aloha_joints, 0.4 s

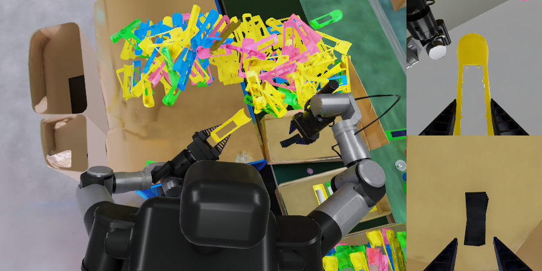R joints -56 -59 44 -64 -82 84 -22, 414 -344 97, -3 9 -100, -83 -56 -2, 45. L joints -37 36 -80 -88 59 -61 -60, 362 -49 267, 57 -70 42, 73 67 12, 41. Camera 12 13 1231, 32 1 -95, 6 -100 1
[-0.641, 0.636, -1.394, -1.538, 1.023, -1.073, -1.041, 0.40, -0.969, -1.036, 0.761, -1.122, -1.439, 1.468, -0.387, 0.44]

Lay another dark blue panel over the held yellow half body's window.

[-0.640, 0.636, -1.394, -1.539, 1.023, -1.072, -1.041, 0.30, -0.958, -0.985, 0.779, -1.033, -1.419, 1.419, -0.440, 0.35]
